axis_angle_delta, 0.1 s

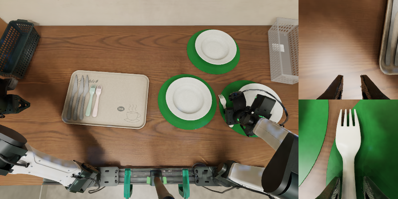R 274 -332 16, 49 9 -87, 18 -98 0, 27. L 269 523 122, 27 -25 -93, 0 -97 26, 22. Camera 63 34 785, 33 -1 -95, 0 -100 1

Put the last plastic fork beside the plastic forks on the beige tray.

right position: -0.1 0.1 -0.1; rotation: 0.00 0.14 0.99 0.4; gripper: 2.1
left position: 0.0 0.0 0.0; rotation: 0.51 -0.80 -0.30 0.1; gripper: 2.1
